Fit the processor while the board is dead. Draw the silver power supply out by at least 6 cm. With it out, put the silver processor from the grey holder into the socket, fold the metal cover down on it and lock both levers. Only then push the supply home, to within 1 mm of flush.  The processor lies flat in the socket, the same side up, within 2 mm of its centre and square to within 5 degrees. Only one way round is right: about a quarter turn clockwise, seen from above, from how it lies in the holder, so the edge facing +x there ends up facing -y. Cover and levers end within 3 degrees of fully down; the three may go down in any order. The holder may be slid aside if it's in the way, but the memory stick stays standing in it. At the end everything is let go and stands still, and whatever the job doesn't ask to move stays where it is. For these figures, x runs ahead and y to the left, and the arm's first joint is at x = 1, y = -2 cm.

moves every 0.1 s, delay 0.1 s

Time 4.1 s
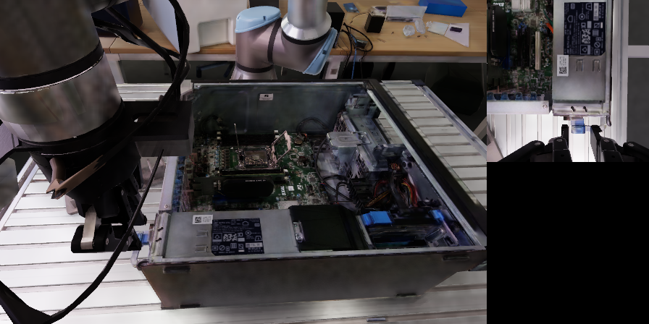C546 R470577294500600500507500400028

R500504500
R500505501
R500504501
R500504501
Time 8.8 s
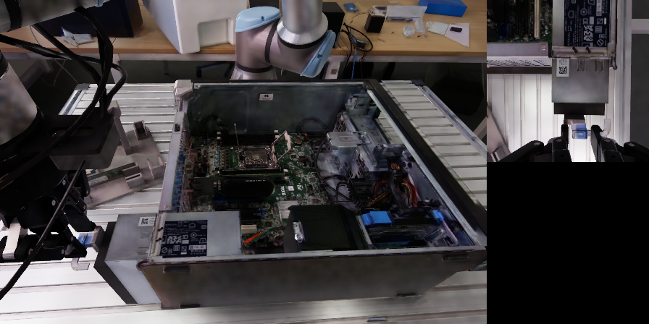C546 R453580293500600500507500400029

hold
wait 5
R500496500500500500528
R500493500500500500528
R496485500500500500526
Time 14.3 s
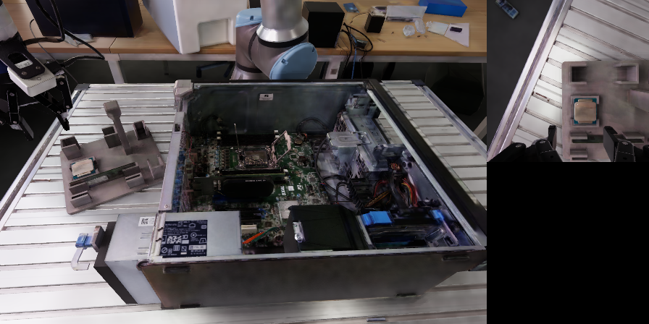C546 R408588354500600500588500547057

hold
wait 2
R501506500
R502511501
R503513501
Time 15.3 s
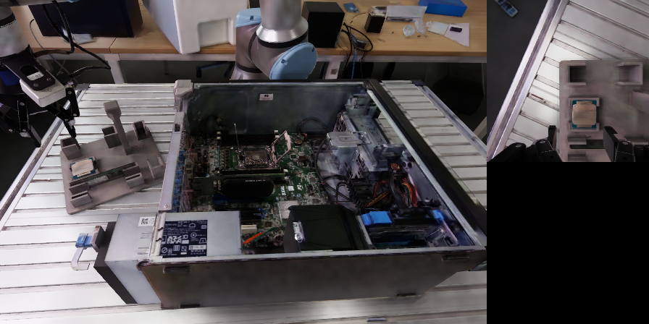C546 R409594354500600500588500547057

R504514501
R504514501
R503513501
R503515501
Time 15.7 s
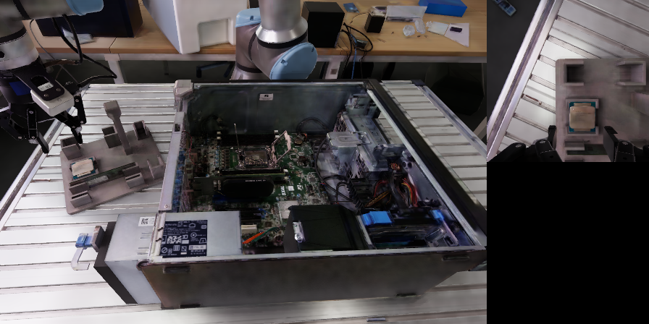C546 R411599355500600500588500547057

R503514501
R503513500
R503513500
R503514500
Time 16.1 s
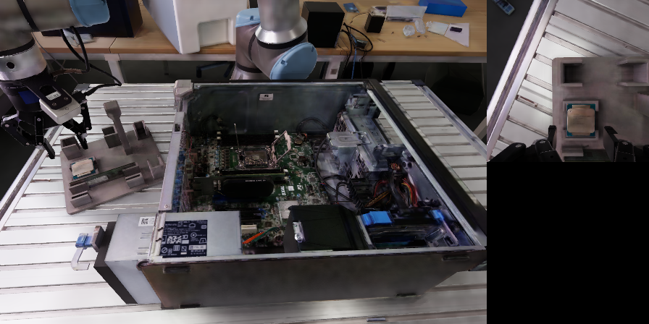C546 R411603355500600500588500547057

R503513501
R502512501
R502512500
R502510500
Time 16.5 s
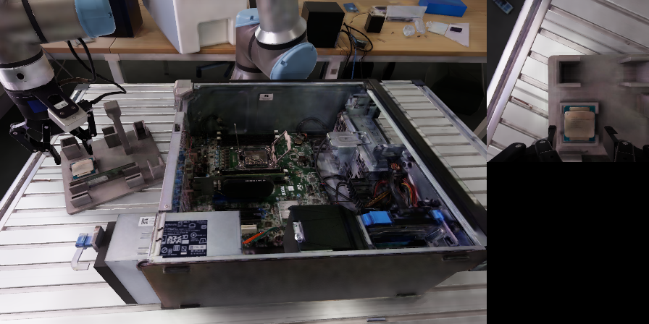C546 R412607356500600500588500547057

R502509500
R501508500
R501509500
R501508500
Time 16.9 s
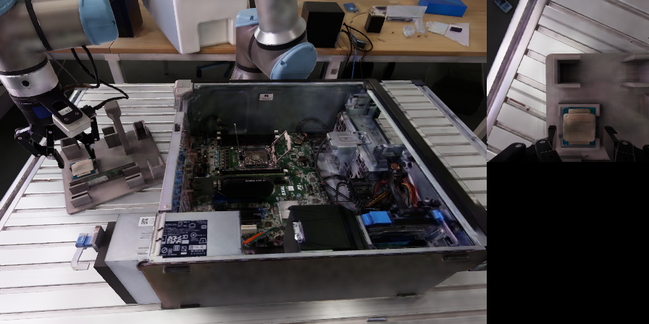C546 R412610356500600500588500547057

R501508500
R501506500
R501506500
R501505500
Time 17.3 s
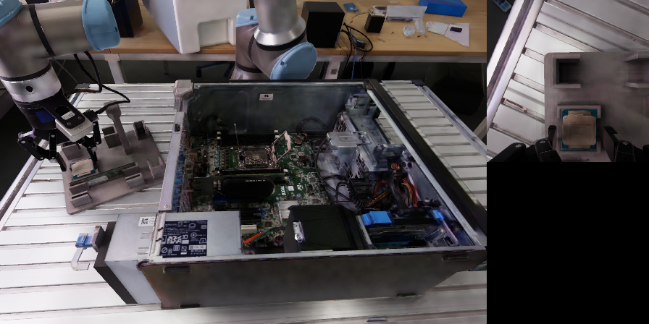C546 R413613356500600500588500547057

R500506500
R500505500
R500505500
R501504500
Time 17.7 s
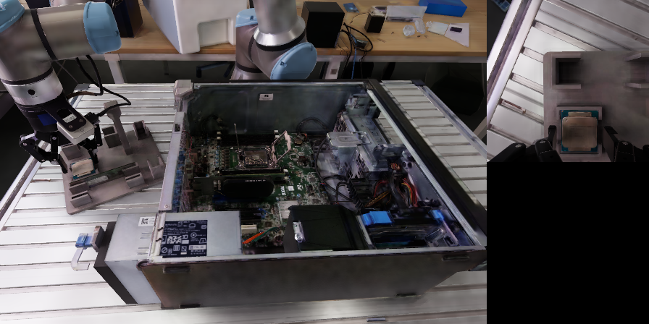C546 R413614356500600500588500547057

R501504500
R501504500
R500504500
R500504500
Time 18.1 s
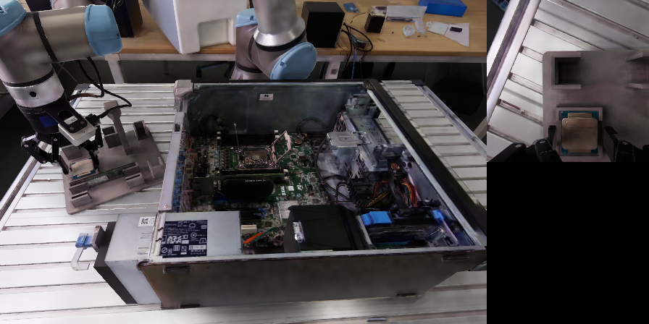C546 R413615356500600500588500547057

R500504500
R501504500
R501503500
R501503500
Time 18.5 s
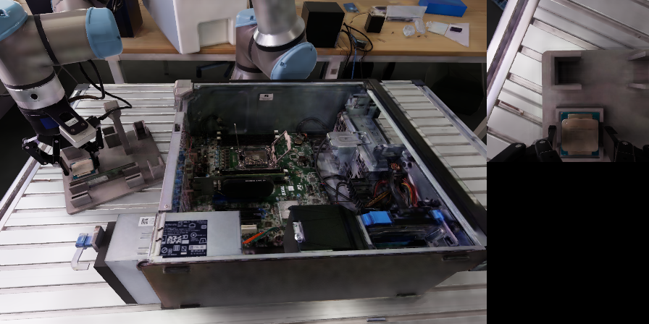C546 R413616356500600500588500547057

R500503499
R500504499
R500503500
hold
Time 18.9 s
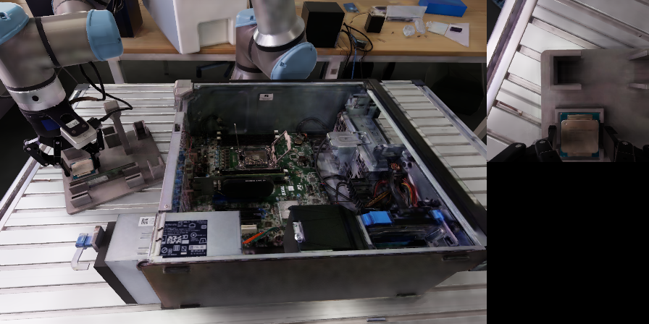C546 R413617356500600500588500547057

hold
R501501500500499500480
R501501500500499500480
R500501500500500500482
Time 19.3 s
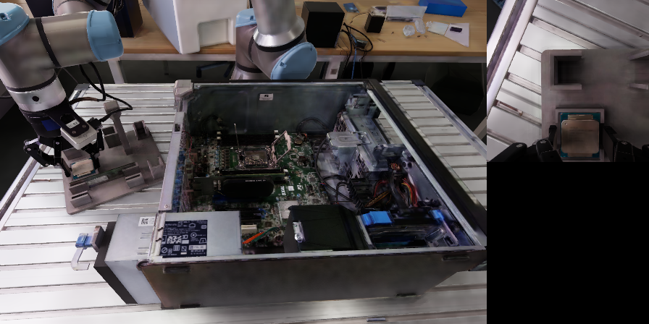C546 R413617356500600500588500548045

R500500500500500500493
R500500500500500500493
R500500500500500500493
hold
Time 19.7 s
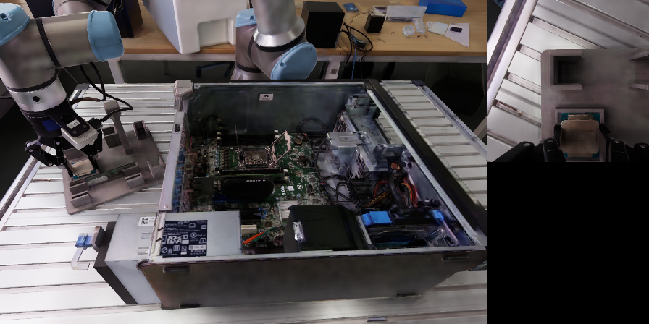C546 R413617356500600500588500548045

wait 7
R500498500500500500460
R500495500
R500487500
R499479499
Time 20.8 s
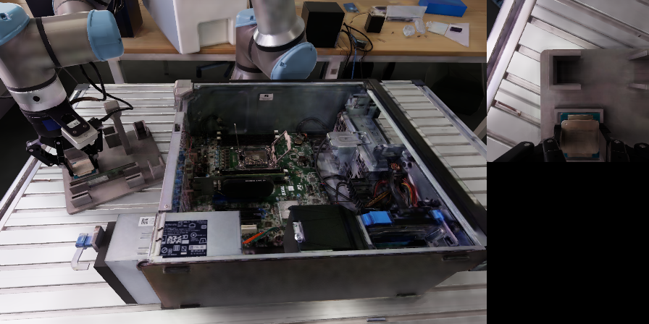C546 R413617356501600500588499547045

R499460499500508501490
R499445499500516501490
R502434499500523501490
R505436500500523500490
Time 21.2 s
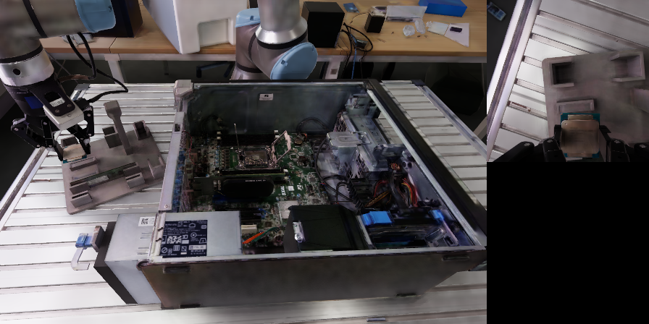C546 R413602356500600500593499536045

R520442502500523500490
R532448504500522501490
R545456505500522501490
R550463506500523501490
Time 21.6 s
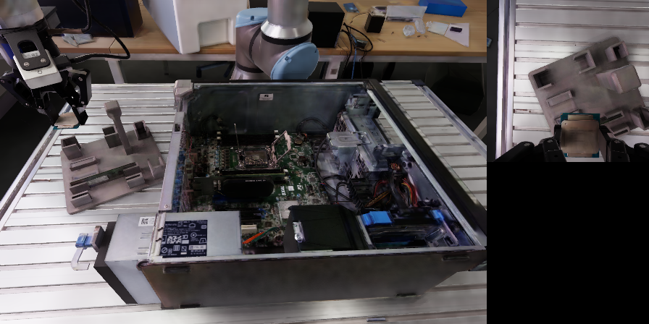C546 R421582357500600500600500507045

R553466506500523500490
R554466506500523500490
R553466506500522500490
R554466506500523501490
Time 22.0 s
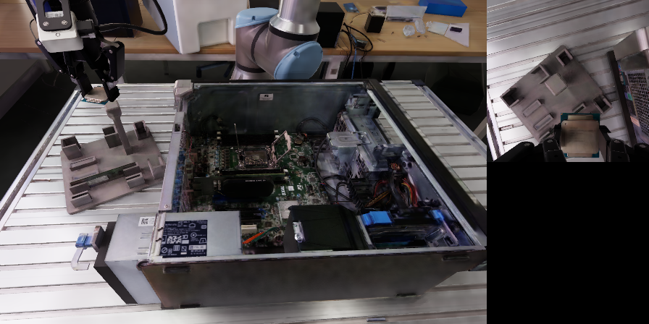C546 R440569359501600501598500478045

R553466506500523501490
R553466507500523500490
R553467507499522500490
R553465506499522500490
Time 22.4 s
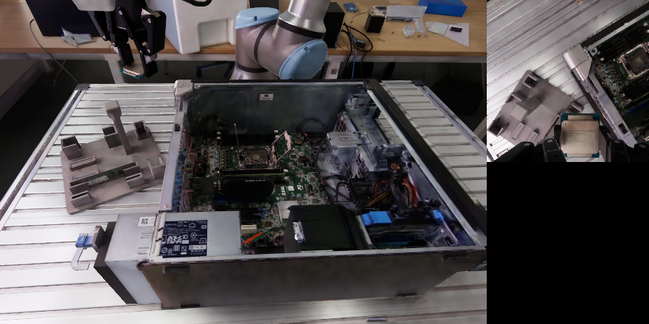C546 R460557362501600501587500450045

R533477503500514501490
R513489501500506501490
hold
hold
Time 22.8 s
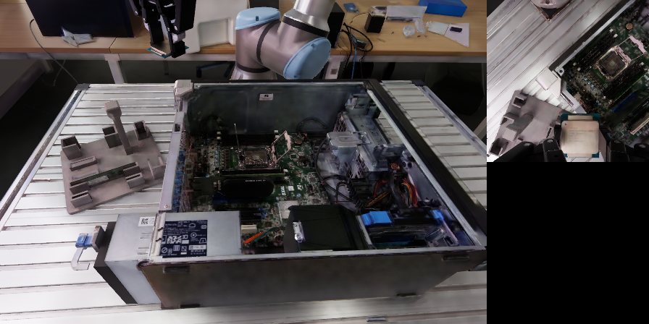C546 R471550363500600500578500437045

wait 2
R501502500
R504508498500503500490
R508516495500506500490
R512524492500510500490
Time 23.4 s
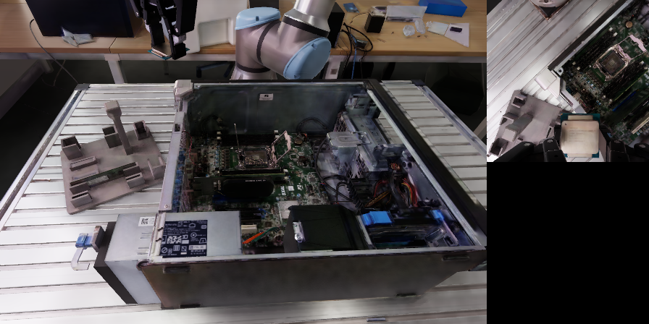C546 R472552362500600500576500435045

R516532491500512500490
R520538492500515499490
R525543493500517499490
R529546494500518500490
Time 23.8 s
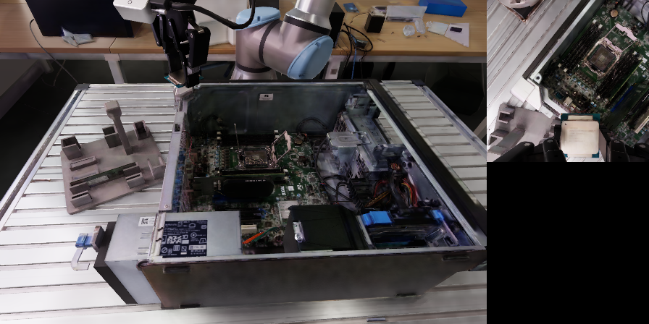C546 R478563360500600500565500424045

R532548495500519500490
R534549499500519500490
R536548502500520500490
R537547506500519500490
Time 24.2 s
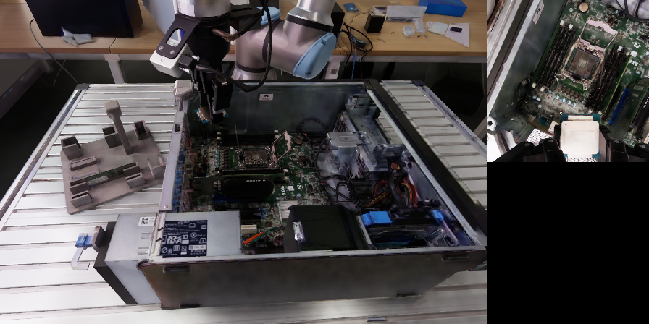C546 R491583359500600500542500409045

R536544509500519500490
R534540511500518500490
R532535512500516500490
R528530512500514500490
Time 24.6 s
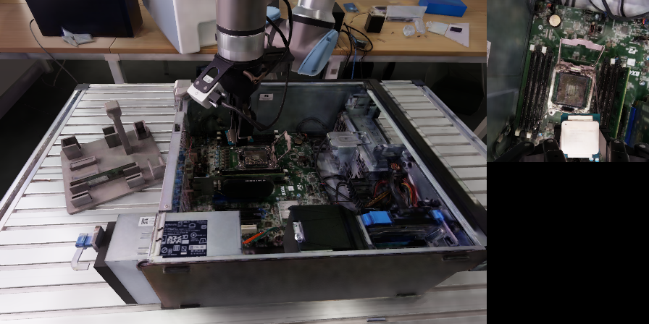C546 R502597362500600500522500402045

R523525512500512500490
R517518509500509500490
R511511506501505499490
R505504503
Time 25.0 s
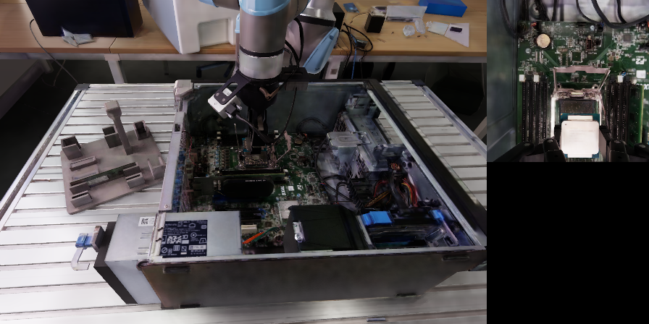C546 R510605366500600500508500400045

R502501501
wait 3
R500503500
R500506500
R500509500
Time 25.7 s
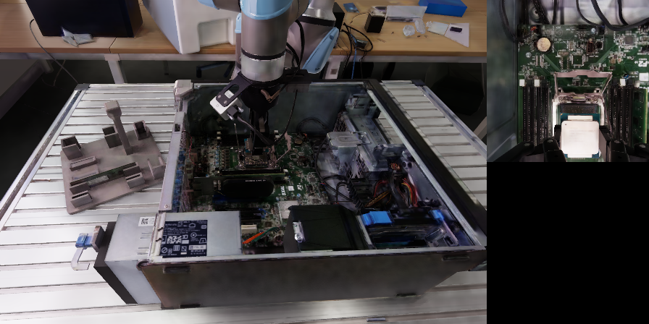C546 R511606367500600500507500400045

R500508500
R500505500
R500504500
R500505500
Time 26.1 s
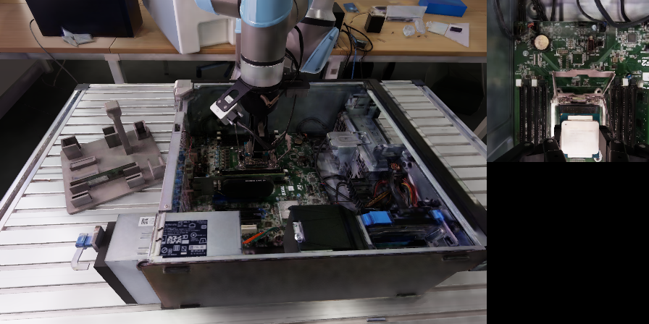C546 R511609367500600500507500400045

R500506500
R500506500
R501505501
R501504501
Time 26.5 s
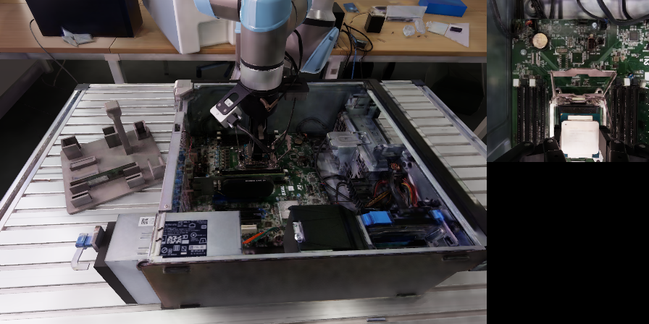C546 R511610366500600500507500400045

R500504501
R500504500
R500504500
R500503500
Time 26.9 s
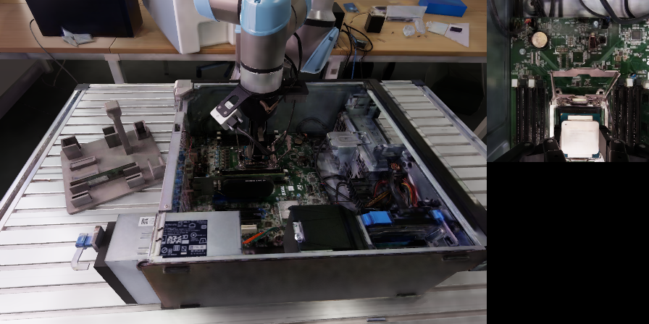C546 R511612367500600500507500400045

R501503501
R501503501
R500503500
R500503500
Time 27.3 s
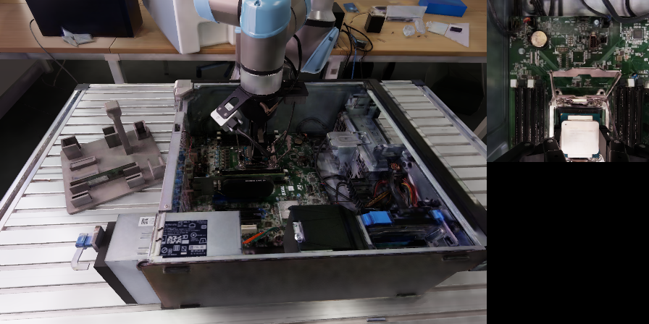C546 R511613367500600500507500400045

R500503500
R501503501
R500503500
R500504500
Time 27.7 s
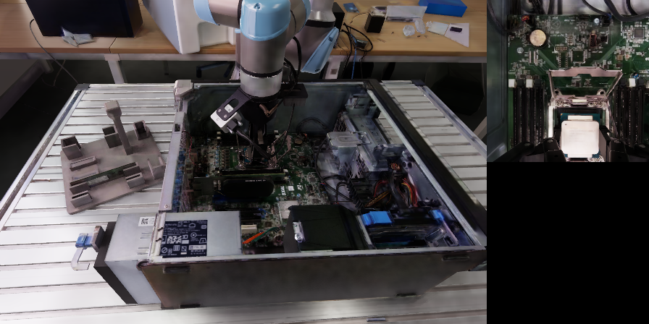C546 R511614367500600500507500400045

R500503500
hold
hold
hold
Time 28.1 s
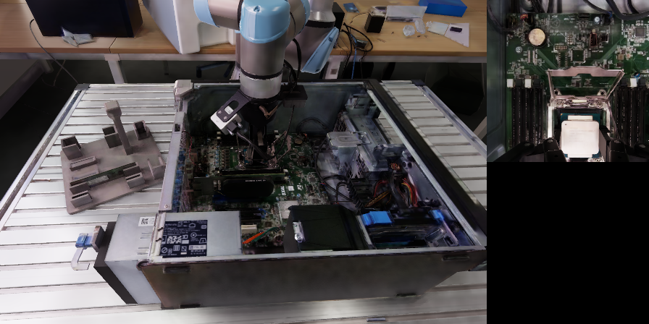C546 R511614367500600500507500400045

hold
R500500500500500500514
R500500500499500500505
R500500500499500500505
hold
